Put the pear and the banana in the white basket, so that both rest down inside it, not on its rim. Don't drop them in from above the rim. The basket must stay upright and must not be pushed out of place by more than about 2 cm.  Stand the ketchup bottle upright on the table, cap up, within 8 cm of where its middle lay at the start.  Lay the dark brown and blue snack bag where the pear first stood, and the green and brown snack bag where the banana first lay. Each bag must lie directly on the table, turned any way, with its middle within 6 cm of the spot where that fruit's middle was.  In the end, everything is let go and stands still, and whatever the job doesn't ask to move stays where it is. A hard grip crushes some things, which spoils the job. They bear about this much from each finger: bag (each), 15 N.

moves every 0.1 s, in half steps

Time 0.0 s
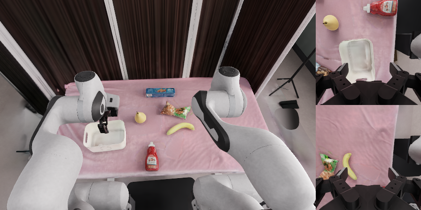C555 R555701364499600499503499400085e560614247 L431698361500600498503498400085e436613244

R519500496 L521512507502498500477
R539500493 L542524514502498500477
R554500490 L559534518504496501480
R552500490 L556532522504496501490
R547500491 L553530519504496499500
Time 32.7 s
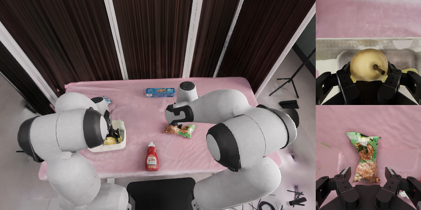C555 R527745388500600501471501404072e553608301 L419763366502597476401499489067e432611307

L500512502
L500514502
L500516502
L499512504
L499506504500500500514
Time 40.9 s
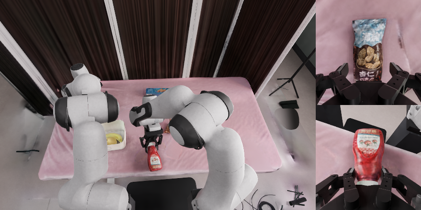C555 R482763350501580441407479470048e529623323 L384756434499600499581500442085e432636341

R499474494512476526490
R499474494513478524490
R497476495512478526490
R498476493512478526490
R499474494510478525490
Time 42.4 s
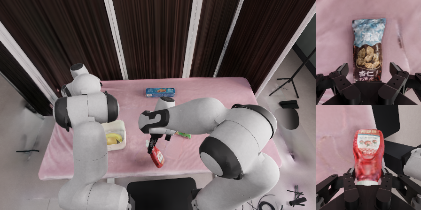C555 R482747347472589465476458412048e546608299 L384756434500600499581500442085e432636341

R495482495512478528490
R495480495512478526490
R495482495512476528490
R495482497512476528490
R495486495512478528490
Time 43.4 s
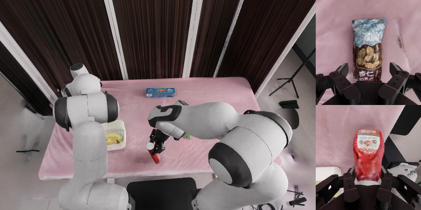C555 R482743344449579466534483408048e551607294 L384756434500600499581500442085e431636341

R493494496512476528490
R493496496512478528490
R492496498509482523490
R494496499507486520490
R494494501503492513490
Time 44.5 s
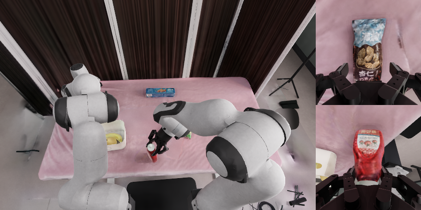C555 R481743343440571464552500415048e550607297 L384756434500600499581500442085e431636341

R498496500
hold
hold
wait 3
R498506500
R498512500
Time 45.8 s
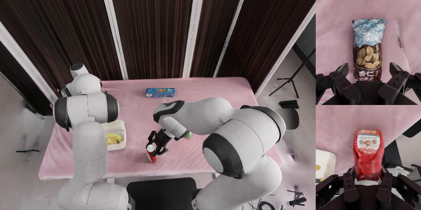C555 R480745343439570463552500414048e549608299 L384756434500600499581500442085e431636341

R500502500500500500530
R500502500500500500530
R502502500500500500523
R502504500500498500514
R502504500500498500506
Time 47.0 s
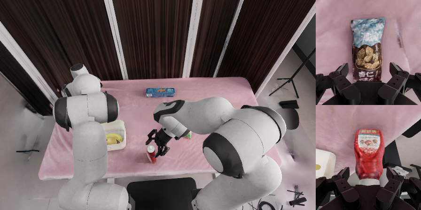C555 R481743344439570463552500415078e550608298 L384758433500600499580499440085e431637342

R525424514 L498554501500506500500
R527428509 L499546506
R525440506 L499532506502504499500
R515440506 L499532504
R509440504 L498534501
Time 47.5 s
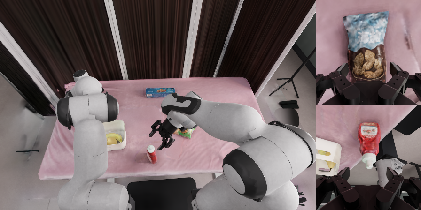C555 R487725347439570463552501415078e559606285 L384769433501600499578499437085e430642346

R502462499 L500522502
R502488499 L501516504
R500504498 L500516502
L498516501
L500508502
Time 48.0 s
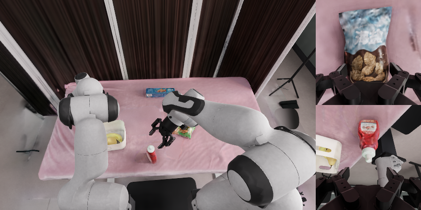C555 R487722347439570463552500415078e561606282 L384773433501600499578499437085e429645347

L499500504500500500483
L500500502500498500483
L500502500500498500486
hold
L500504500
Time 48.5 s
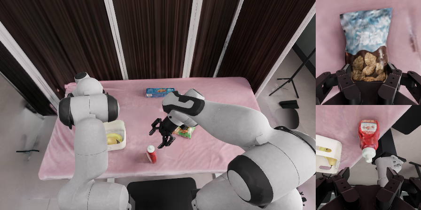C555 R487722347439570463552500415078e561606282 L384773434501600499578499438068e429645347

hold
L500490500
L498478500
L500478500
L503476497
L501480496
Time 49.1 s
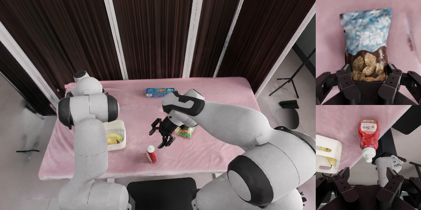C555 R487722347439570463552500415078e561606282 L383769434501600500578499438068e430643346

L500478498
L500478498
L501482496
L503482497
L503482497
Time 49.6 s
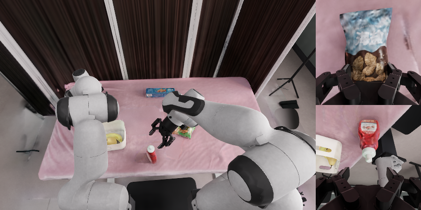C555 R487722347439570463552500415078e561606282 L384765434501600500578499438068e430641345

L500486498
L500492498
L500496498
L500496498
L500496498
L500496498
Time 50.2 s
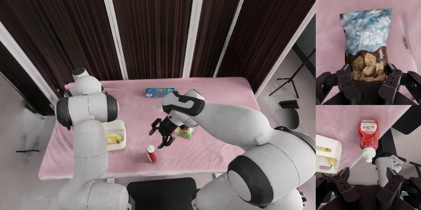C555 R487722347439570463552500415078e561606282 L384764434501600500578499438068e430640344

hold
hold
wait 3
L525500498
L550502496
L571502497
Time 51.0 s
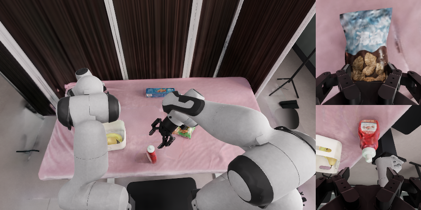C555 R487722347439570463552500415078e561606282 L391764433501600499578499438068e433639343

L567502496
L559502494
L559502494
L563502497
L564502497
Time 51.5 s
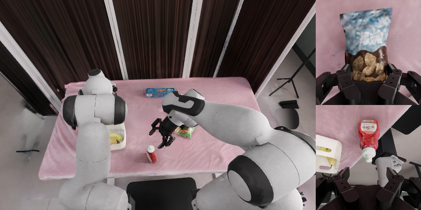C555 R487722347439570463552500415078e561606282 L408765432501600499578499438068e440636341

L563502495
L563502495
L563502495
L563502497
L561502494
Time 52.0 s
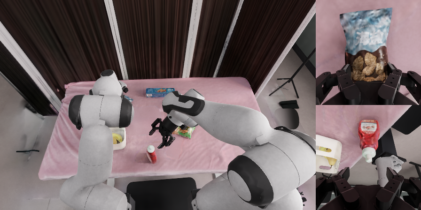C555 R487722347439570463552500415078e561606282 L425765430501600499578499438068e446634338

L562502492
L561502486
L562502482
L557502477
L556502472
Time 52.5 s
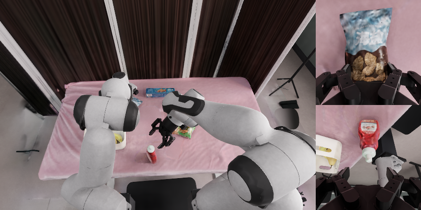C555 R487722347439570463552500415078e561606282 L442766426501600499578499438068e452631334

L553502468
L552502463
L549500460
L547500458
L542500461
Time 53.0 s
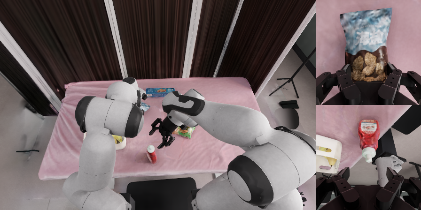C555 R487722347439570463552500415078e561606282 L456766415501600499578499438068e456627329

L535502467
L527502476
L513500489
L508508494
L505516495
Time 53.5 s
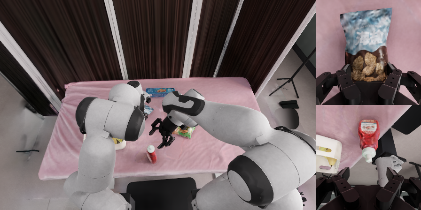C555 R487722347439570463552500415078e561606282 L461767410500600499578499438068e457626326

L510522494
L509518496
L504510499
L501510502
L501514502
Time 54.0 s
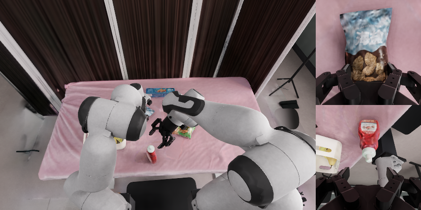C555 R487722347439570463552500415078e561606282 L462770409500600499578499438068e458627327

L501518502
L501516504
L501508504500500500517
L501504504500500500517
L501502502500500500514
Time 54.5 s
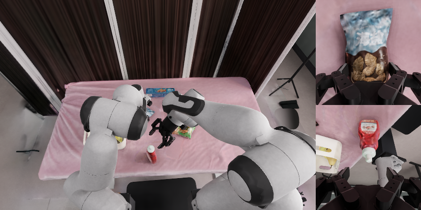C555 R487722347439570463552500415078e561606282 L462772409500600499578499438082e459628328

L500502502500500500505
hold
hold
hold
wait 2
L500478500
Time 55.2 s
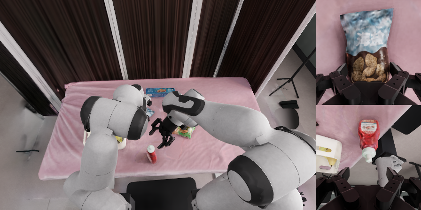C555 R487722347439570463552500415078e561606282 L462772410500600499579500438085e459628328

L500456500
L500430498
L499422496
L497434495
L499448496
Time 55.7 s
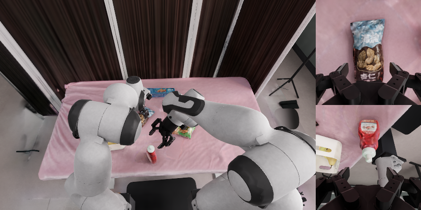C555 R487722347439570463552500415078e561606282 L462756410501600499578499438085e455621320

L499476496
L499494496
L499504496
hold
hold
hold
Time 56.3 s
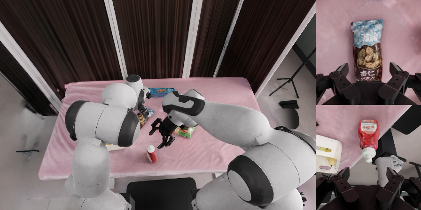C555 R487722347439570463552500415078e561606282 L462754410500600499578499438085e454619318

hold
hold
hold
hold
hold
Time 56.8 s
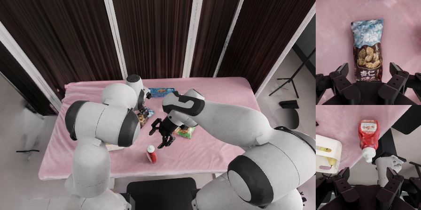C555 R487722347439570463552500415078e561606282 L462754410500600499578499438085e454619318

hold
hold
hold
hold
hold
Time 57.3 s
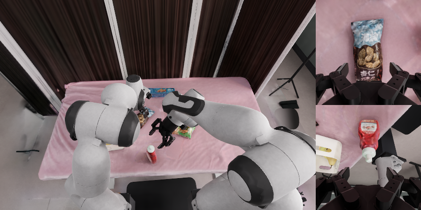C555 R487722347439570463552500415078e561606282 L462754410500600499578499438085e454619318

hold
hold
hold
hold
hold
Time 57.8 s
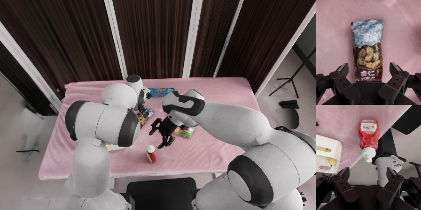C555 R487722347439570463552500415078e561606282 L462754410500600499578499438085e454619318

done
